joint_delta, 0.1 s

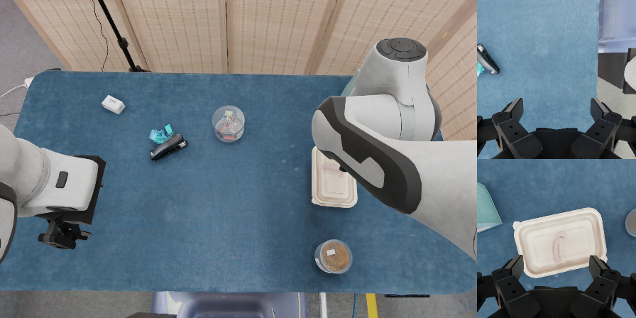R joints -6 8 4 -126 -8 128 62, 521 -285 171, -11 -10 -99, -97 24 8, 81. L joints 0 -41 0 -154 -1 112 46, 324 247 307, -1 -3 -100, -100 0 1, 85. Camera 234 -25 831, 36 1 -93, 5 -100 1

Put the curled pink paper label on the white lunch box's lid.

R499483502511521459485503
